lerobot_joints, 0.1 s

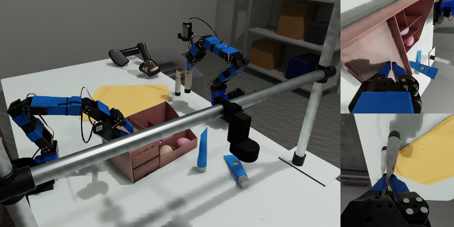R joints 82 -42 29 68 93, 188 -267 169, 55 12 -83, -21 98 0, 6. L joints 5 -23 34 34 2, -55 60 115, -15 -69 -71, -15 -69 71, 6. Camera -674 271 554, 76 -41 -51, -47 -88 0
{"right_j1.pos": 81.8, "right_j2.pos": -41.8, "right_j3.pos": 29.3, "right_j4.pos": 68.2, "right_j5.pos": 93.0, "right_grip.pos": 5, "left_j1.pos": 4.6, "left_j2.pos": -22.8, "left_j3.pos": 33.8, "left_j4.pos": 33.7, "left_j5.pos": 2.3, "left_grip.pos": 6}

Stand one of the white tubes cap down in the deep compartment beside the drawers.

{"right_j1.pos": 66.8, "right_j2.pos": -43.0, "right_j3.pos": 12.3, "right_j4.pos": 83.0, "right_j5.pos": 92.3, "right_grip.pos": 0, "left_j1.pos": 4.4, "left_j2.pos": -22.1, "left_j3.pos": 34.8, "left_j4.pos": 34.6, "left_j5.pos": 2.2, "left_grip.pos": 5}
